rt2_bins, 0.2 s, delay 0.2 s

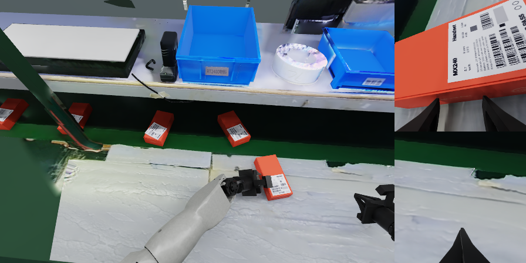R 362 -513 119, 79 4 -61, 5 -100 1, 0. L 461 -206 29, 32 -77 -55, -92 -11 -38, 45. Base. Head 0 55. Camera 160 61 826, 57 0 -82, -1 -100 0

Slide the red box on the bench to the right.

0 128 128 128 128 128 128 255 130 114 128 128 128 128 131 128 128 128 128 128
